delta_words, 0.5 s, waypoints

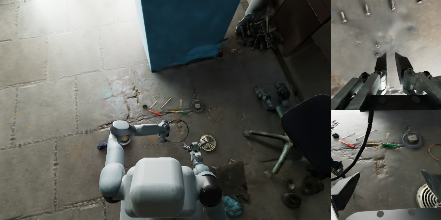R 192 1327 219, -11 59 80, 99 -2 15, 101. L -21 1525 283, 0 100 1, -98 0 18, 15. Camera 1554, 0 94 33, 100 0 0

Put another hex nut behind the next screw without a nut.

L right 22 down 3 away 21 tipaway 0 close 1
